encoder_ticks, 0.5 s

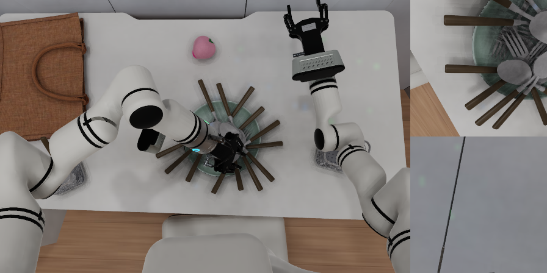R joints 40 116 -124 -22 59 -43 -18, 600 -203 180, 99 12 -5, 13 -96 24, 62. L joints -54 -104 116 88 -74 -83 228, 239 -39 164, -18 -46 -87, 93 -36 0, 26. Camera 158 -9 889, 18 6 -98, -1 -100 -6
2501,3373,640,1792,2719,1564,1840,62,1428,869,3370,3044,1209,1105,4642,26

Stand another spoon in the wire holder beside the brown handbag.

2501,3373,640,1792,2719,1564,1840,62,1182,761,3420,2849,1228,1077,4710,26
